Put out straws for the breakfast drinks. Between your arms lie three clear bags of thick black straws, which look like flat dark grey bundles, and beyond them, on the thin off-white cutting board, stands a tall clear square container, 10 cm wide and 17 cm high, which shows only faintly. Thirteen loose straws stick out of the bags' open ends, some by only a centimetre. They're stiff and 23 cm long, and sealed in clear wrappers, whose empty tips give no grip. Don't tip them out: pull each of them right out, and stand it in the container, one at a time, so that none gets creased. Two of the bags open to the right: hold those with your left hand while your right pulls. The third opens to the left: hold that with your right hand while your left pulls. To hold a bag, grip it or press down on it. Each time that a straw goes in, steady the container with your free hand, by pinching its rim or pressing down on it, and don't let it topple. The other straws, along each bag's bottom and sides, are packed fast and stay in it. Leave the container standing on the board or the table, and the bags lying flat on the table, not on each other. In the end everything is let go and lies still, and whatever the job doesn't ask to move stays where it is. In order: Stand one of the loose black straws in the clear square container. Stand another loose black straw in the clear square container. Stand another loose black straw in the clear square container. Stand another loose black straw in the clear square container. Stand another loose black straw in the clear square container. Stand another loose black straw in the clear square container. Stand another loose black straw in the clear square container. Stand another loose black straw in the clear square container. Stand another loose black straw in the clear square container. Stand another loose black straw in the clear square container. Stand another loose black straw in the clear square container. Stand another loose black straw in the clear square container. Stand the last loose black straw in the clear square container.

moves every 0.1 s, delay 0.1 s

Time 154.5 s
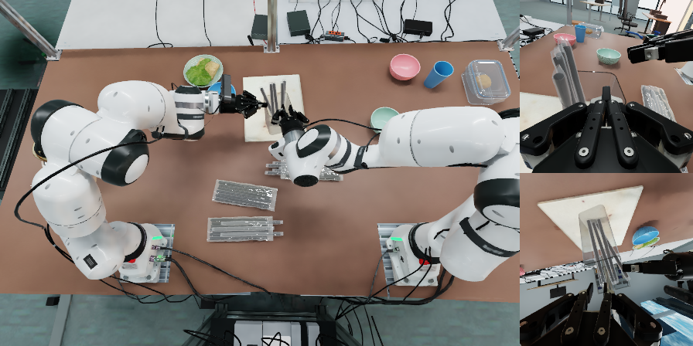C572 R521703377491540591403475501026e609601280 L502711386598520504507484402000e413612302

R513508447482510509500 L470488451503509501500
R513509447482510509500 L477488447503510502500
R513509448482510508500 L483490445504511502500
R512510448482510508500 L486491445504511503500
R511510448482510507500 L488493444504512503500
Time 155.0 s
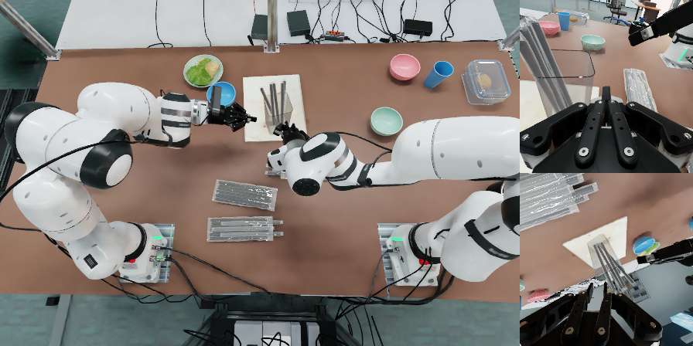C572 R523706360496558581409464521026e615598274 L492715371597525495499484401000e408607298

R511511448482510506500 L489494444504512504500
R510511448482510505500 L489495446504511504500
R509512448482509505500 L489496447504511504500
R508512449482510505500 L489496446504511504500
R508513449482510505500 L489496446505511504500
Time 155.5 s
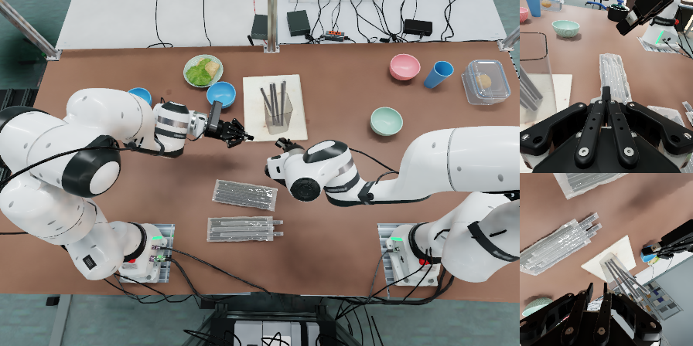C572 R524711343499574567418461543026e618596270 L489720353594531483488484402000e405604294

R507514450482510504500 L489496447505511504500
R506514450483511504500 L490495447505511504500
R505515450483511504500 L490495447504512504500
R504516450483512504500 L490495446504512504500
R503517450483512504500 L490496447504512504500
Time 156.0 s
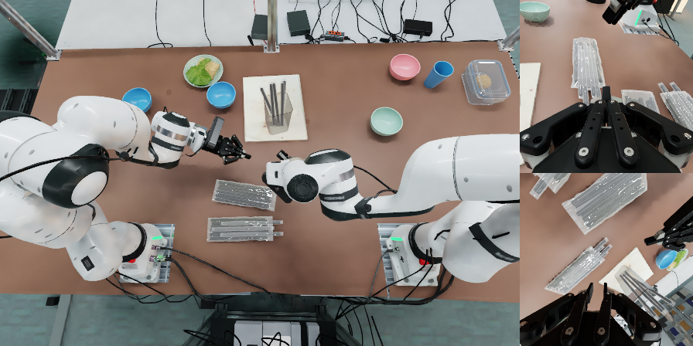C572 R524716327502587550430466563026e619595268 L486725336588539473478484404000e402601289

R502518450484513504500 L490496447505512504500
R501520451484514504500 L489496448505512504500
R500522451485515504500 L489496448505512503500
R498524451485516504500 L489496448504511503500
R496527452485517504500 L489497448504512503500
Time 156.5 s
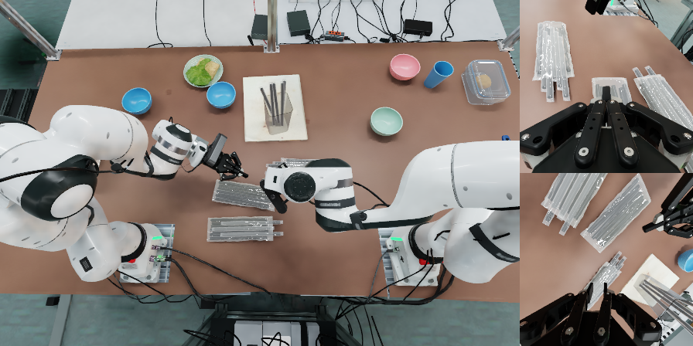C572 R524722312504595532445475580026e619595267 L482730318581546463467483407000e399599284

R493529452485517504500 L489497449505512503500
R492531453486518503500 L490497449505512503500
R491532454486518503500 L490497450505512503500
R490532455487519503500 L490497450504512503500
R489532456488519503500 L489497450504512503500
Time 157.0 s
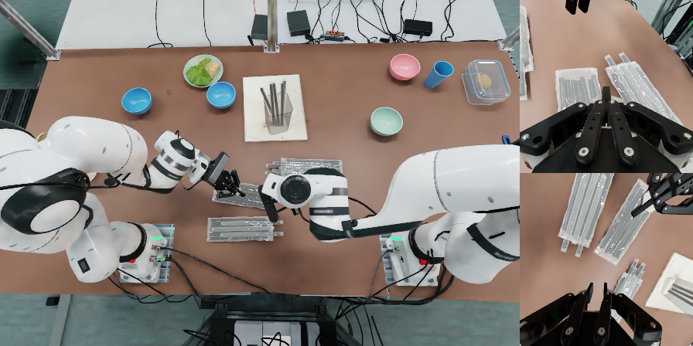C572 R521731297503599517466486593026e614597268 L479735300572552455458481411000e398597280

R488532457489519503500 L489497451504512503500
R487532457489520503500 L489498451504512503500
R487532459490519503500 L490498453504512503500
R490524468492514501500 L492494466503509501500
R493520475493510501500 L492496473503507502500
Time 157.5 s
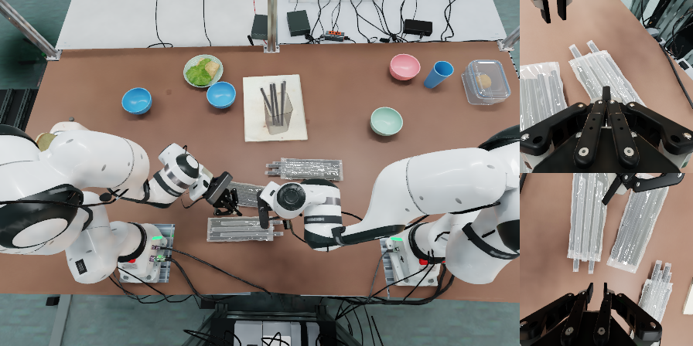C572 R517741285501600506489494599026e607600270 L475740283562558447449479417000e397596277

R493515480494508500500 L491497479502506502500
R493512483495506501500 L491498481502505502500
R494511483496505500500 L492498482501505502500
R494512484496504500500 L493498486501504502500
R495513486496503500500 L494499490500503501500
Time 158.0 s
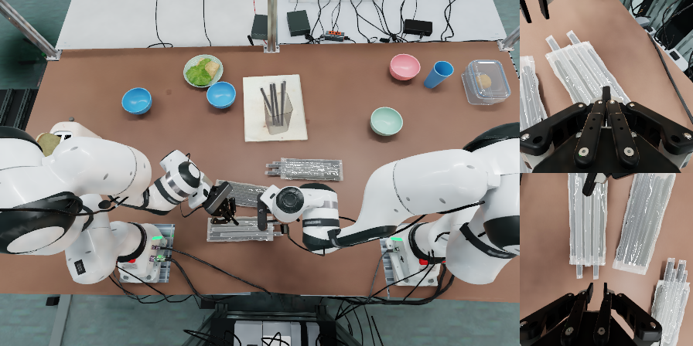C572 R516746282500600503498497600026e604602272 L472743276557561444445478420000e398596275

R495513488497502500500 L495499493500502501500
R496513490497501500500 L495500494500502502500
R496513491 L495502495
R496513491 L496503495500502502500
R496511492 L497502495
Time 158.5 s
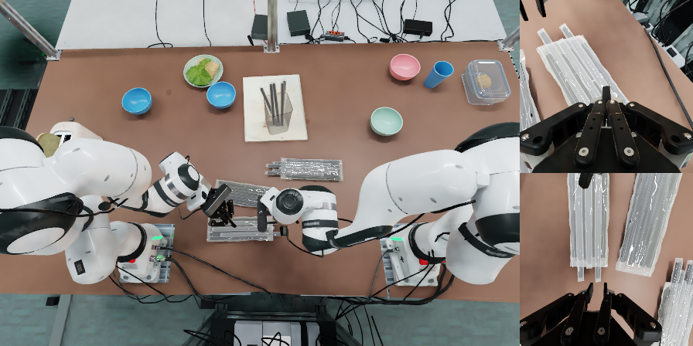C572 R516749280499600502499498600026e602603273 L469745274555562444445476420000e398596275

R497509493 L499500496
R496506494 L500498496
R496505495 L502497497
R496504495 L502496497
R496504495 L502496497
R497504495 L502496497
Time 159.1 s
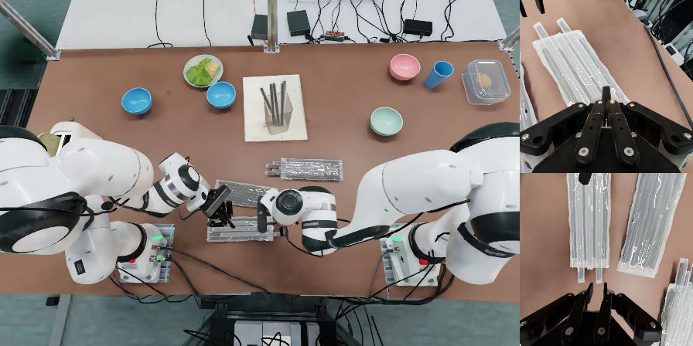C572 R516751279499600501499499600026e600604273 L468747273554562444446475420000e400597276

R498503497 L502496498
R499502498 L502495499
L502495501
L502495502
L502495502
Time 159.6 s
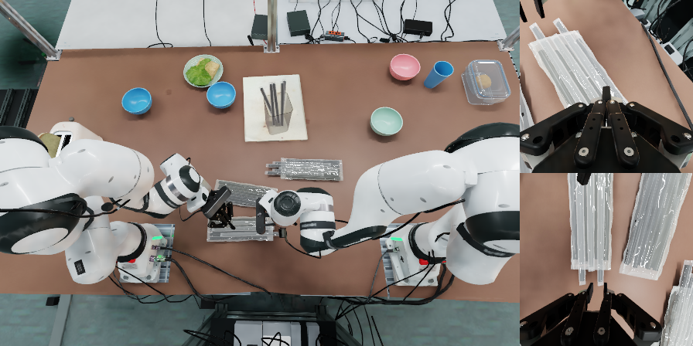C572 R515752278500600500499500600026e599604273 L468747272553563443444475421000e400597275

L501496501
L500496501
L499497500
L499498500
hold
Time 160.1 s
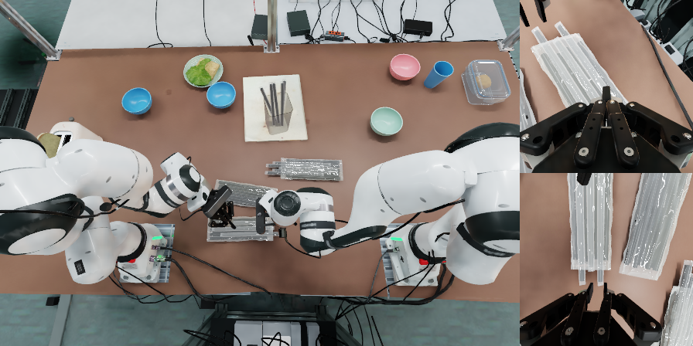C572 R515752278500600500499500600026e599604273 L469746273553563443444476421000e399596275

L498500500
L497501499
L497501499
L498501500
L499500500
hold
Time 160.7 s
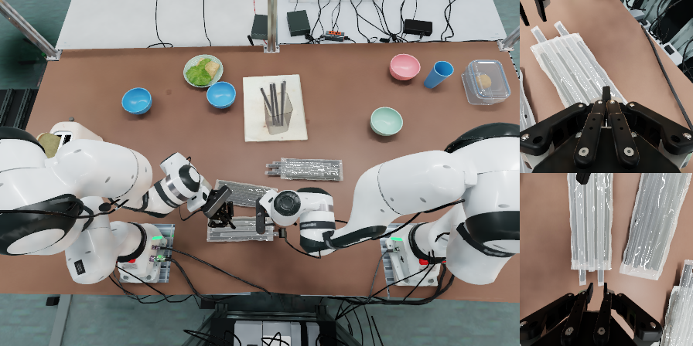C572 R515752278500600500500500600026e599605274 L469746273553563443444475421000e399596275

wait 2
R501508501 L495506498499500502500
R501516501 L490512496498500504500
R499525501 L488515495498500505500
R498532501 L488517496498500505500
R493530502 L490518497498500505500
R488525502 L491520497498501505500
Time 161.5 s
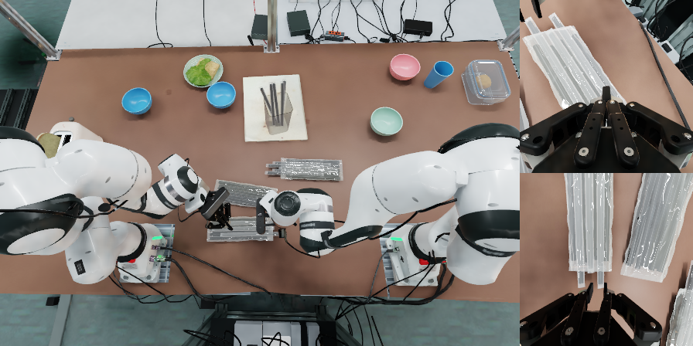C572 R515756278499600499500501600026e597606274 L466747271552563442445473421000e399596275

R487516503 L491520498498501505500
R489511504 L492520498498501505500
R492508505 L493519499498501505500
R495507505 L494518499499501504500
R496506505 L496515500499501503500
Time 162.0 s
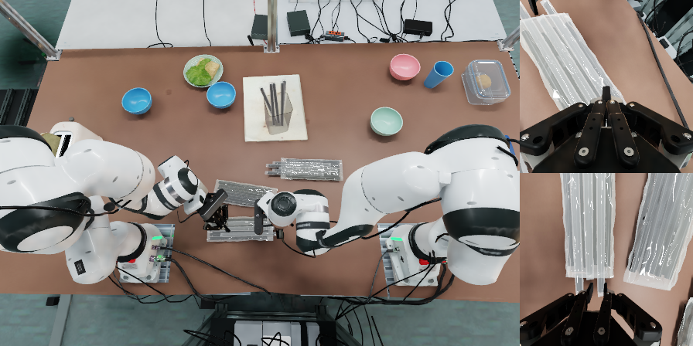C572 R513760277499600498500502600026e593609275 L462750270549564441446470421000e401597276

R497507505 L498513501499500503500
R498506504502500499474 L498513501499500503500
R499505502501500499474 L498513501499501503500
R499503501500500500474 L498513501
R500501500500500500491 L498513501
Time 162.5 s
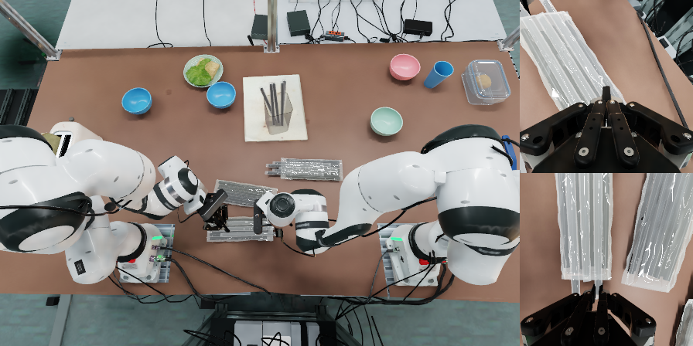C572 R512761279500600500500500600009e592610276 L462751270549564441447469421000e401597276

R501500500500500500492 L498513501
R501500500500500500491 L498513501
R504489498500500500491 L496512500
R508478496 L493512500
R518478496 L493511500
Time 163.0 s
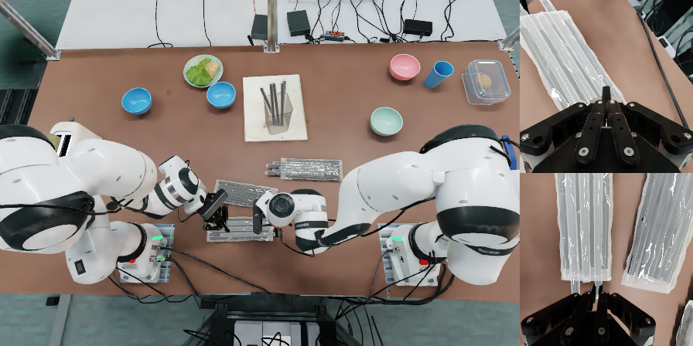C572 R512761279500600500500500600009e592610276 L462751270549564441446469422000e402598276

R530480496 L493512500
R544484496 L493512500
R554488497 L493512500
R558489499 L493512500
R559490501 L493512500
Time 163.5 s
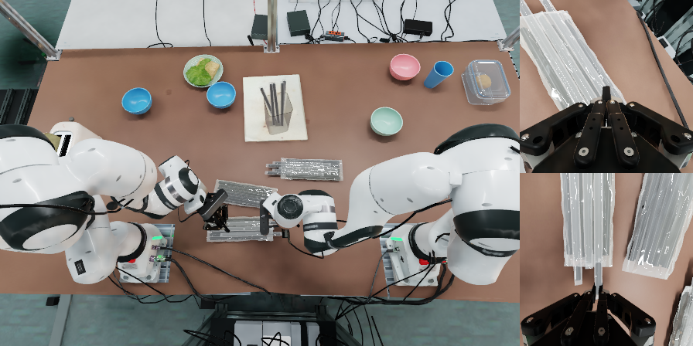C572 R520759278501600501499499600009e597606274 L462751270549564441446468422000e402598277

R559489504 L493512500
R559489505 L493512500
R558488504 L493512500
R558488501 L493512500
R557486502 L493512500
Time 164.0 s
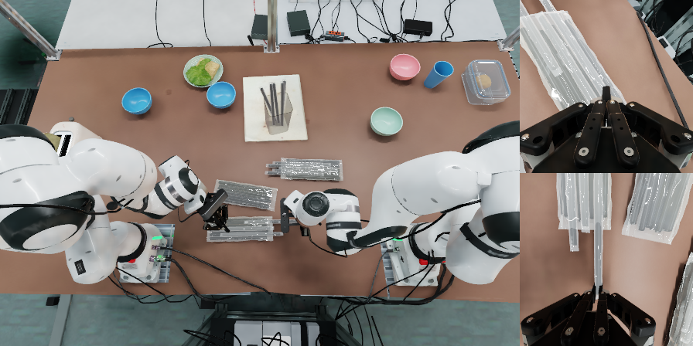C572 R538759279501600500500500600009e606601272 L462751270549564441446468422000e402598277

R557483504 L493512500
R554480509 L493512500
R552477513 L493512500
R541470509 L493512500
R532463503 L493512500
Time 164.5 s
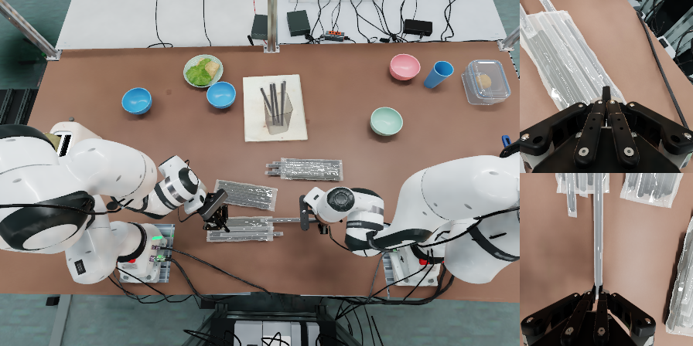C572 R554756281501600499500501600009e617596267 L462751270549564441446468422000e402598277

R522457500501499501491 L500501503501500499500
R514452498501498500491 L508491506503500496500
R507458499501496498491 L516479509504500493500
R503465502501494497491 L524468512505500489500
R499472505500493496491 L530457514506500486500
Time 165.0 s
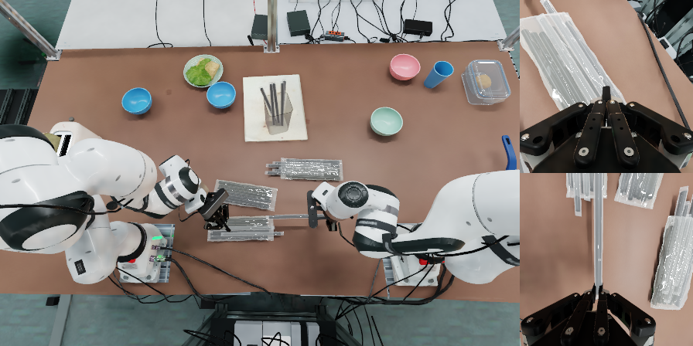C572 R558744282503600501499499600009e632592258 L464750271550564441446470421000e401597276

R499482504499494497491 L524461510506500488500
R492476517500490493491 L525456514506499487500
R487467529501485490491 L526452518506498485500
R482462538501483488491 L522456523504497487500
R480462540501484489491 L517462527503496488500
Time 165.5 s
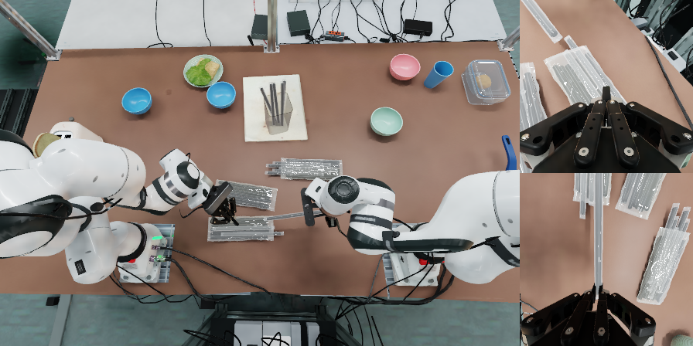C572 R555734287511599503487498599009e635592257 L473739276557561445444480420000e394595274

R480467539500485489491 L513469528502495490500
R487480527499488491491 L509476520501496492500
R487482526499488491491 L508479520500497492500
R487481527499486490491 L507480521500496492500
R486475531499485490491 L507480526499496492500
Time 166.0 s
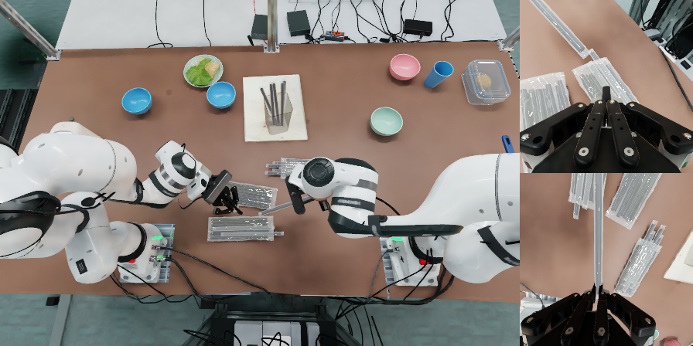C572 R549722299521597509472497596009e631593260 L477733286565558450448485416000e390594273

R488480525499488492491 L506482521500497493500
R487478526499487492491 L507483522500497493500
R487477528500486492491 L508484523500496493500
R486473531500484491491 L508484527500496493500
R489479524499488493491 L507487522500497494500
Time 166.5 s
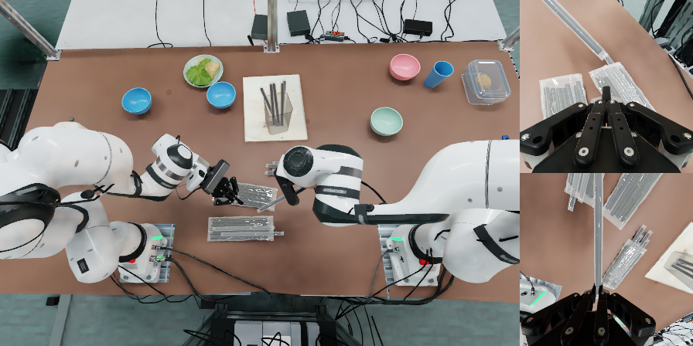C572 R543713310528595516457498590009e625594264 L478729294570554454453486413000e389594275

R488478525499487493491 L507488523499496494500
R488477528500485492491 L508489525499496494500
R486473532500483492491 L508489529499495494500
R489480523499487493491 L508490524499497494500
R489479525500487494491 L509490525499496494500
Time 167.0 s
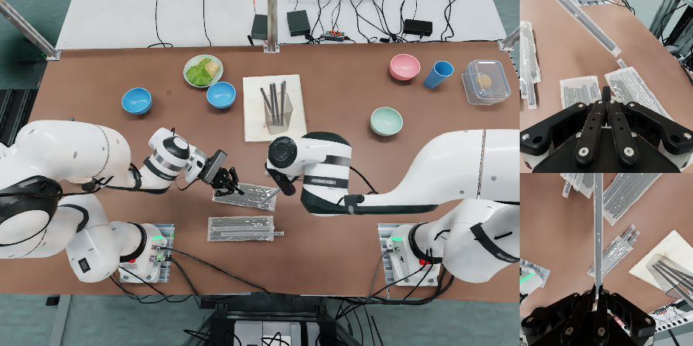C572 R538704320532591525443498582009e621595267 L479726303575551457458487410000e389594276

R489477528501485493491 L510490526499496494500
R488474532501483493491 L510489530500495494500
R491480523500487494491 L509490524500496494500
R491479524500487494491 L510489526499495494500
R490478527501486493491 L511488528499494494500
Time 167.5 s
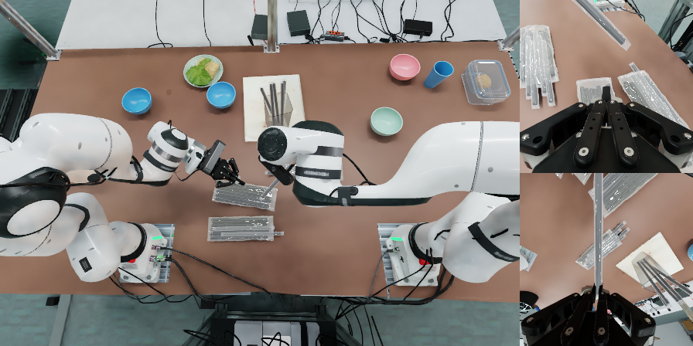C572 R534695331533588534430498572009e618596269 L480725311578548461461488409000e391595279

R489475532502484493491 L512487532499493493500
R488473535503483493491 L513485536499492493500
R488472536504482493491 L513485538498492493500
R490474534504483494491 L513486536498492493500
R490475534504482494491 L513485541498491493500
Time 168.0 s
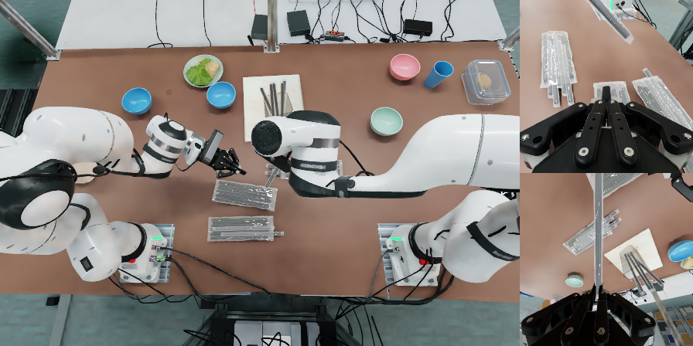C572 R529685344531583547418497557009e616596270 L481722322582545466467488406000e393596281

R489475536505482495491 L514484545498490492500
R489476538506481495491 L515483550498489492500
R490475538507481495491 L515482552498489492500
R492476538508481495491 L514482553497489492500
R493475538509482496491 L514482553497489491500
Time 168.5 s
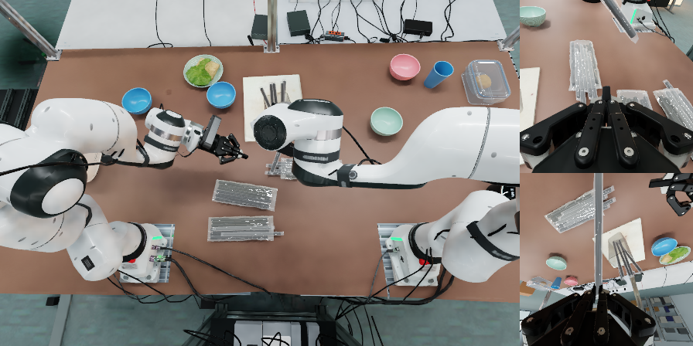C572 R525676359523575562408496539009e617596271 L484718337588540474477488403000e396598285

R496475538510482496491 L514482553498489491500
R498475538511482496491 L514483553498489492500
R502476537513482495491 L514483553498489492500
R505477536514482495491 L515482553498489492500
R508479535515482495491 L514481554498489491500
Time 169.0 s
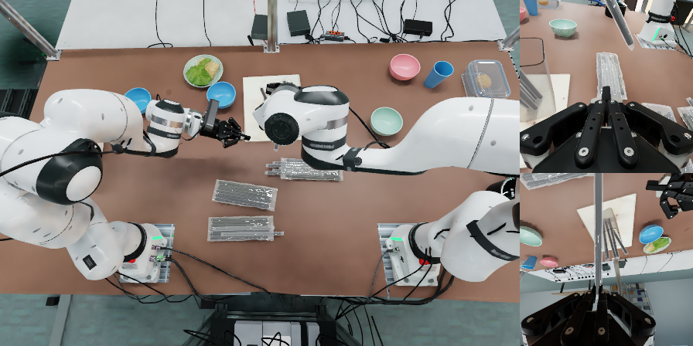C572 R520666376511561578402494518009e618596273 L487714355593533485489486402000e400601290

R510480534516483496491 L514481554499489491500
R513482534518484497491 L516482554499490492500
R514483534519486498491 L519483553499490492500
R515486532520487498491 L527485550499491492500
R515488530520488498491 L532487545500492492500
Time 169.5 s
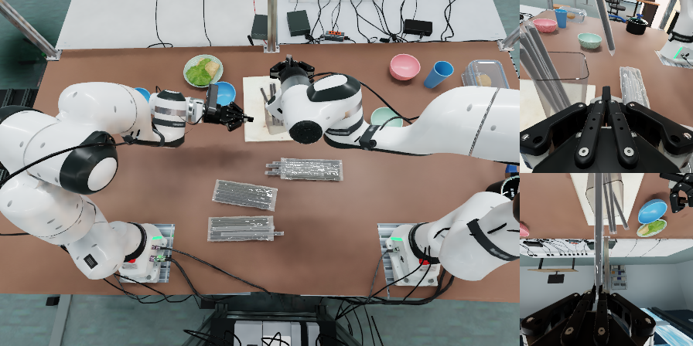C572 R520657394495537593400496496009e620596274 L490710372596527496501484401000e404604295

R513493519513492498491 L528491533500495493500
R511497513509494498491 L529493526501497494500
R508498510508495498491 L529493522501497494500
R506499509507496499491 L529492520501497494500
R508501509506497499491 L527492517501498495500
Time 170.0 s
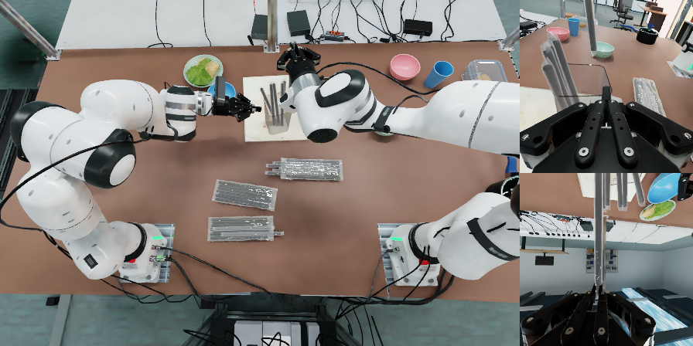C572 R523653402486518597401500485009e621596276 L498710382597523501505484401000e409609300

R508503506503498499491 L524492515501498495500
R507503503 L521492513501498496500
R507503500 L520492512501498496500
R506503499 L519492511501498496500
R506503498 L518492510501498496500
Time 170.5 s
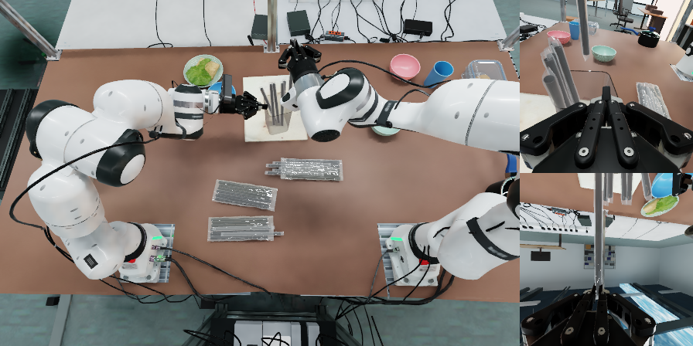C572 R523653405483514598401500483009e621596277 L504710384598521501504484401000e413612302

R506503498 L518492510501498496500
R506502498 L517492509501498496500
R505501498 L514491508501498497500
R503500497 L512491507501498497500
R502498497 L510490507501497497500
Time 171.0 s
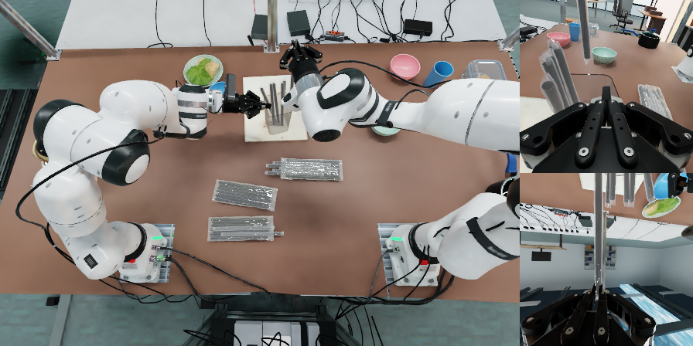C572 R525654405484514598401501483009e621596277 L507711385598521501504484401000e414614303

R501497497 L509490506501497497500
R501497497 L509491506501497497500
R501498498 L509491506501498497500
L508493504
L506495503
